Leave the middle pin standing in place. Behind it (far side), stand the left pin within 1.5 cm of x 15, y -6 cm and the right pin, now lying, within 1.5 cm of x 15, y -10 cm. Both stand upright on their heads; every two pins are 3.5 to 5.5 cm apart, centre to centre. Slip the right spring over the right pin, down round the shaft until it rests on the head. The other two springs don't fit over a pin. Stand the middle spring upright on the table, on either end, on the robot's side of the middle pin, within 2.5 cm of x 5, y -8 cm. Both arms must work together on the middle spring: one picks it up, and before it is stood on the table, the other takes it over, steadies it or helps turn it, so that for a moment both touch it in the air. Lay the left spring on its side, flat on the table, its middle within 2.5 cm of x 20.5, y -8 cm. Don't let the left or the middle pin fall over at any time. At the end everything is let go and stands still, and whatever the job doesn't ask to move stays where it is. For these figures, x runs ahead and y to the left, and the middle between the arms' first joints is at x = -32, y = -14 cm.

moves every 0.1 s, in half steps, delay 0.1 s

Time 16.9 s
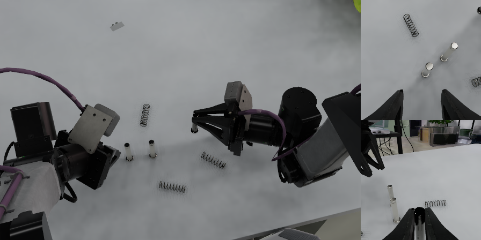C558 R507678362403506522523501597010 L469682345540571557585494448036

R512506495500500502491 L511482513519512499500
R512504495 L509486515515510498500
R512500495 L510490517513508497500
R512502495502500500491 L511496515511506499500
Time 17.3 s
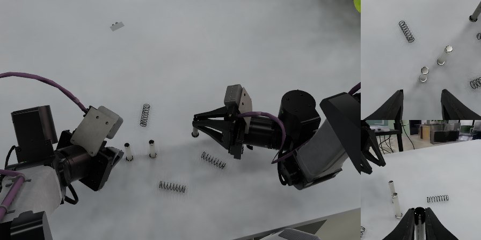C558 R507680361403507522523503597010 L470682346543568559583497444036

R512500495 L509494513509506498500
R511496497 L508492508509506498500
R509494496 L506488508507504498500
R511494497 L506488508507504498500
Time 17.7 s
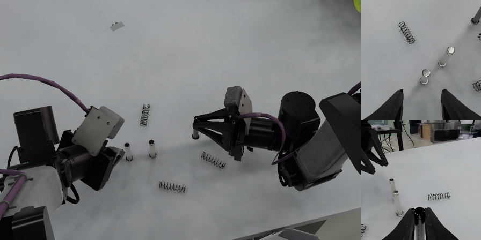C558 R507681361403508522523504597010 L470683347543568560583497444036

R509494496 L507488506507504498500
R509492498506500501491 L505488505507504498500
R509492498505500503491 L505488505505504497500
R509492498505500503491 L505490505505504497500
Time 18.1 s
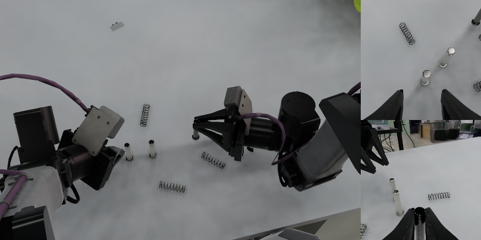C558 R507681361403508522523505597010 L470682347543567560582498443036

R509492498505500503491 L505488505505504497500
R509492498506500501491 L505488505505504497500
R509492498506500501491 L505488505505504497500
R509492498506500501491 L505488505505504497500
R509492498508498502491 L505488505505504497500
R507490498508498502491 L505488505505504497500
R507490498508498502491 L503490505504504499500
R506492500508500502491 L501492504
R506492500506500501491 L500492506
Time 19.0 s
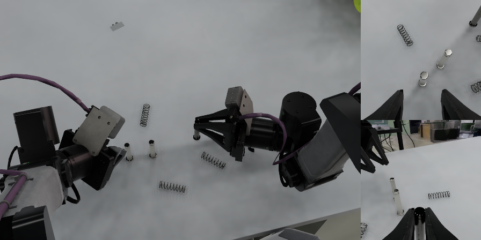C558 R508681361403508522523505597010 L471682347545566560582497443036

R506490500506500501491 L499492506
R496494501506500501491 L499492506
R485496502508500502491 L499492506
R465502508506500501491 L499492506
R451504514506500501491 L499492506
R434504514506500501491 L499492506
R432506516 L499494506
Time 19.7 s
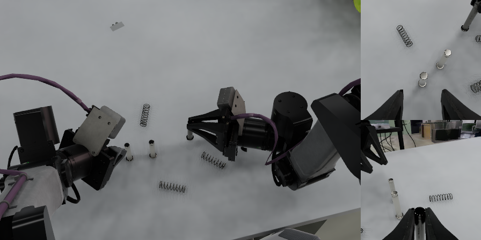C558 R503683362403508521521504598010 L471682347545566560581497442036

R455506515 L499496504
R461508517
R466508518502506499491
R465508516
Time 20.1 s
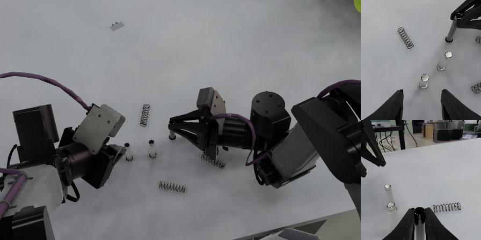C558 R495685363402508520521504598010 L471681348545566560581498442036

R466508510
R473510510
R479510511
R485504511
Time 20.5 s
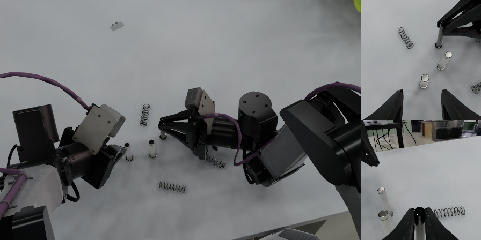C558 R490687364403509521521504598010 L471681348545566560581498442036

R488504507
R488504505
R488506505
R491506504
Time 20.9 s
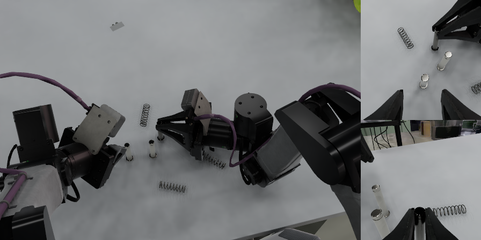C558 R489690365403510521522505597010 L471681348545566560581498442036

R491502504505502503491
R493500502506502501491
R495500503
R496500501
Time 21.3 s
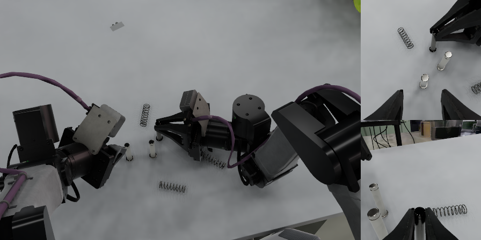C558 R488690365403510521522504597010 L471681348545566560581498442036

R496500501
R496500501
R496500501
R496500501
R496500501
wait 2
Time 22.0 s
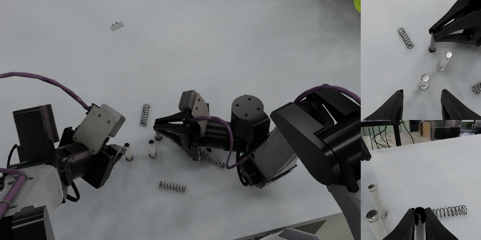C558 R488690365403509522523503597010 L471681348545566560581498442036

hold
hold
hold
R502500500500500500521
R500500500500500500521
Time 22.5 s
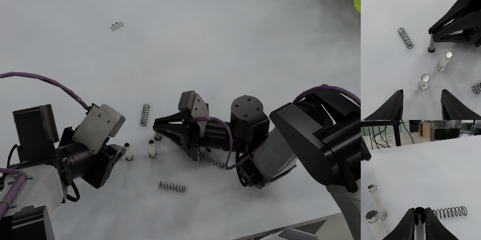C558 R488690365403509522523502597011 L471681348545566560581498442036

R500500500500500500517
hold
R500496500
R500494500
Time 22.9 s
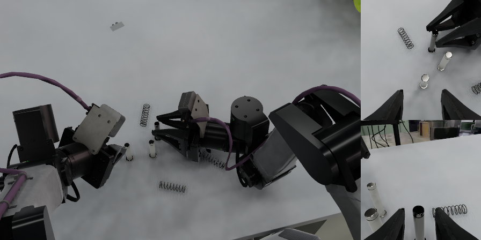C558 R488691365403510523523503597029 L471681348545566560581498442036

R509488498
R516482496
R529472493
R540458490
R545440493502498499500
R548424498507498498500
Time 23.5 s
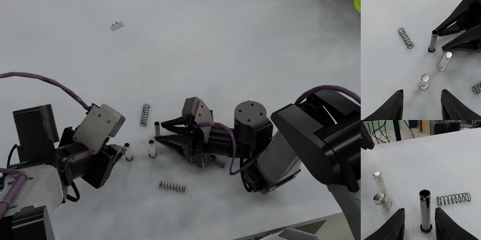C558 R491693363403513523524505597029 L471681348545566560581498442036

R542426498504496493500
R539442492502496486500
R536460487497494481500
R537470485493494480500
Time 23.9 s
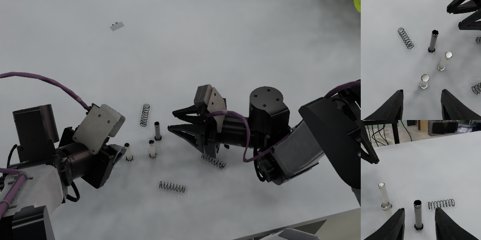C558 R496684364404516524525502597029 L471681348545566560581498442036

R537476485491496477500
R539478483491496477500
R538480481489498477500
R538482481489500477500
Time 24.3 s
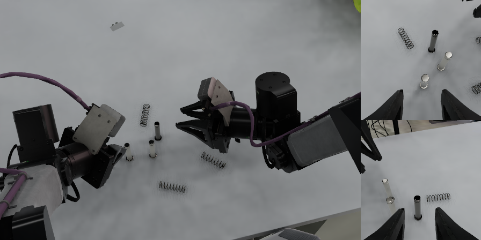C558 R501680363406526523524501597029 L471681348545566560581498442036

R536488482489506472506
R533492486488512468506
R528496487485520463500
R523498489483526461500
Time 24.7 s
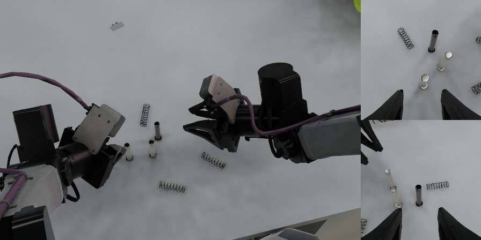C558 R505679361412540524527502596034 L471681348545566560581498442036

R517498490484528459500
R515496491484530459500
R520494493482534458500
R524494494479536460500
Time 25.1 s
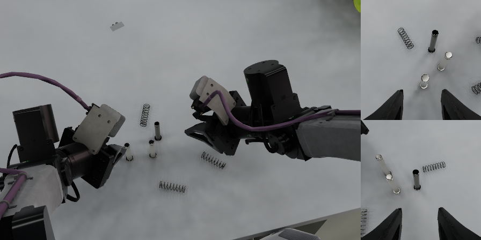C558 R506681360425559530539502592035 L471681348545566560581498442036

R525492492477538461500
R527492492475538462500
R528490489473538462500
R528492487472538464500
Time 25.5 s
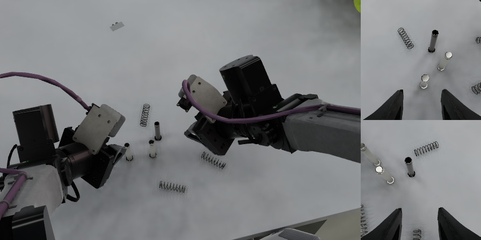C558 R507682359446577534554500584035 L471681348545566560581498442036

R529500483470538463500
R530514479466538464500
R533524475462538463500
R536522474459538465500
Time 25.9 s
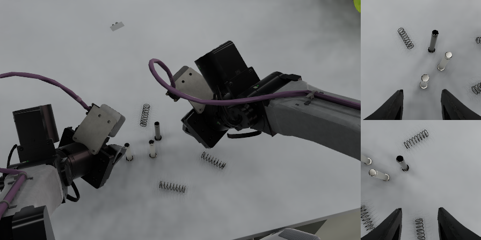C558 R507680359461586533564500576035 L471681348545566560581498442036

R536516472461538467500
R535510470461538467500
R533510467460536469500
R532510465460534469500
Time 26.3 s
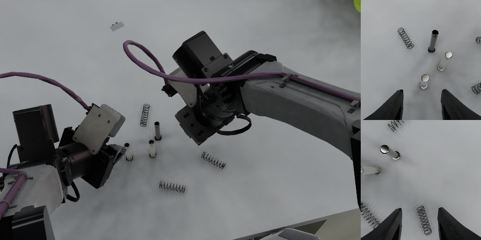C558 R508682359479595524576500565035 L471681348545566560581498442036

R534512463462532472500
R537510462463528474500
R534512463468522479500
R534512465471516482500
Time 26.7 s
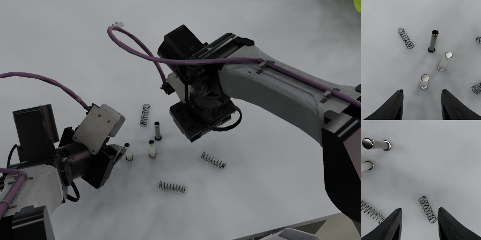C558 R509684357492599511583500555035 L471681348545566560581498442036

R530512471477512486500
R527512474479508486500
R522512477482506489500
R521512481482506491500
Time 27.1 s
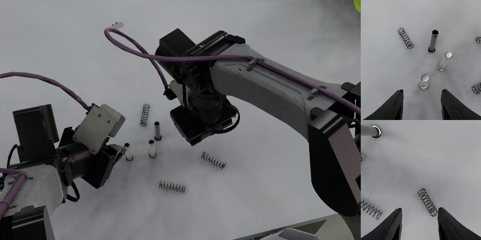C558 R511688355499600503585499552035 L471681348545566560581498442036

R519506482485506492500
R519504482485506494500
R519504482485506494500
R519504484485506494500
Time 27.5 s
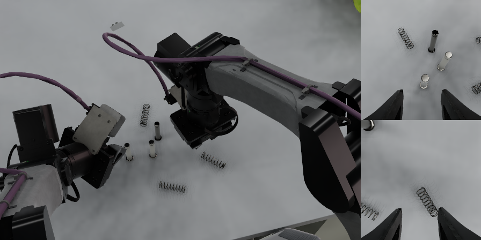C558 R512690354502600500585499552035 L471681348545566560581498442036

R519504484485506494500
R519500484487506495500
R518496486488506497500
R518492488490506498500
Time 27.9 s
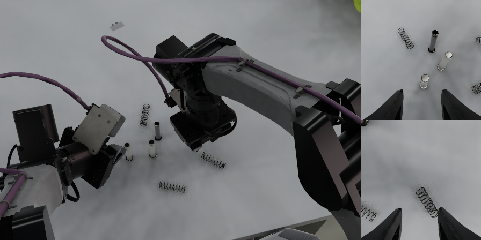C558 R512691354504600498585498553035 L471681348545566560581498442036

R516492487492506498500
R516492487492506498500
R516492487492506498500
R516492487492506498500
R516492487492506498500
R515492489492506498500
R512494493494504500500
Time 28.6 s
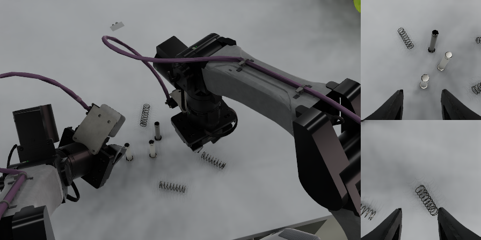C558 R513691353505600496586498552035 L471681348545566560581498442036

R507494496
R503494497
R501494496
R501494496
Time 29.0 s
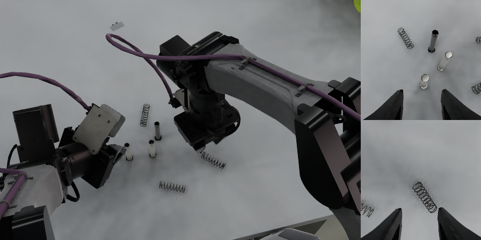C558 R514691353504600494586499550035 L471681348545566560581498442036

R501494496
R501494496
R501494496
R501494496
R500494498
R500494498
R500494500
R500494500
R502504499497500497500 L503508503
R502512499493502496500 L509516506
R504524499489502495500 L512526509
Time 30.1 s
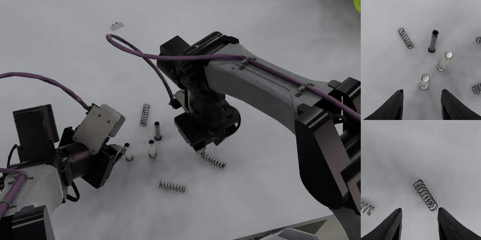C558 R514691352505600493586499550035 L471682348545566561581498442036

R504538499485502492500 L517534513
R507548496484502492500 L515536512
R507544496484502492500 L512534511
R505534495487500493500 L506528508
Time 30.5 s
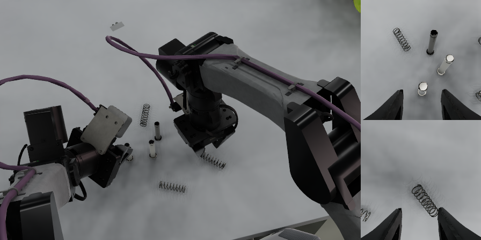C558 R515695352508599487587500550035 L474686350547565560580498440036

R503524497489500495500 L504524507
R503522497491500496500 L503524505
R503524497491500496500 L503526503
R505522495491500496500 L503522503
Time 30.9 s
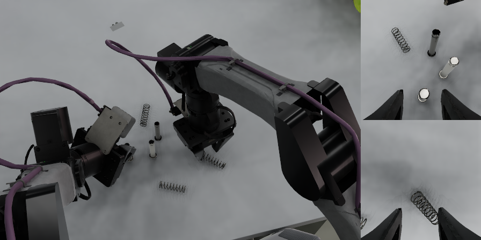C558 R515698352509598483587500549035 L475689352546565560580498440036

R505524495491500496500 L503522503
R505522497493498496500 L503522503
R502518499495498497500 L502518500
R502516499495498497500 L500514500
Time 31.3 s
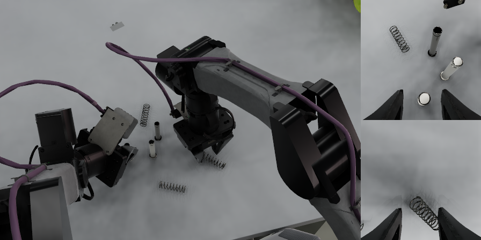C558 R515700352510597480587500549035 L475691352546565560580498440036

R503512497 L499508498
R503510497 L499508498
R503512497 L499508496
R503512497 L499510496
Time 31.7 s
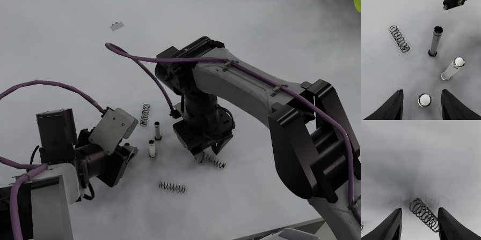C558 R515701352511597480587500549035 L475691353546565561580498440036

R503510497 L499510496
R503512497 L499510496
R503512497 L499510496
R503512497 L499510496
R503512497 L499510496
R503512497 L501508494
R502510499 L501508496
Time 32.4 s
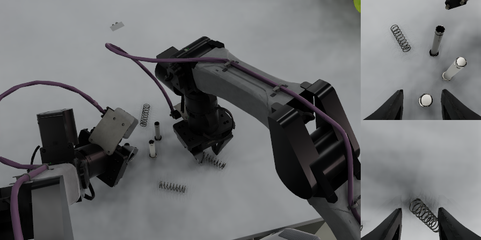C558 R515701352511597479587500549035 L475692353545565561581499441036

R502506499 L501504496
L500504498
L500504498
hold
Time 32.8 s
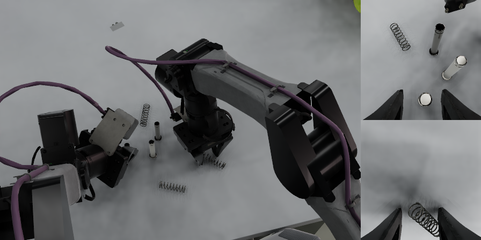C558 R515702351512597478587500549035 L475692353545566561581499441036

L501502496
hold
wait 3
R500498500500500500465 L500500498500500500464
R500498500500500500465 L500500500500500500464
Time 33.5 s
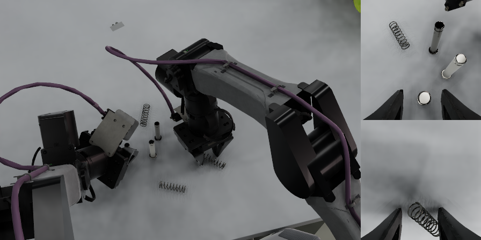C558 R515702351512597478587500549025 L475692352545566560581498442026

R500498502500500500485 L500498500500500500485
R498498501502500500485 L500498502502500500492
R498498501502500500485 L500498500502500500492
L500498500500500500492
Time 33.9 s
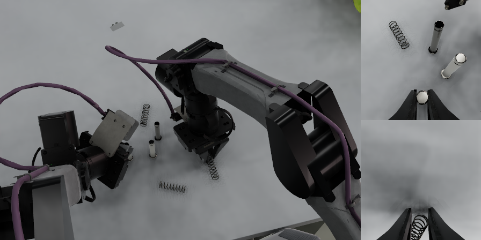C558 R515702351512597478587500549016 L475693352545566560581498442010

R500490502506500501490 L500494500
R500480502509500504490 L500490500
R498460501516500508490 L500486500
R494438507525500515490 L500484500
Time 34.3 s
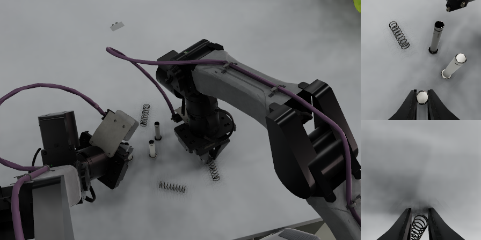C558 R516702350512597478587500549016 L475693352545566561581499442010

R487424517535500523490 L500478500
R478416528542498529490 L500474502
R473426534545496534490 L500468502500502500491
R469440540546496539490 L498462501
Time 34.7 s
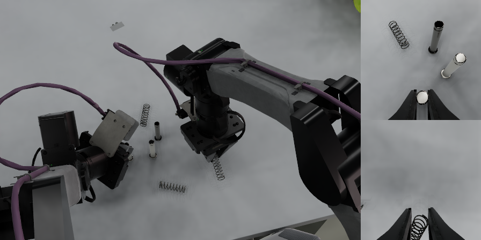C558 R517694349505599487587502550016 L475692352545566560581498442010

R469452542545494541490 L497458503
R466454545547494543490 L496452507
R462448552548494547490 L493448513506504500491
R459442554549494550490 L490444514510506501491
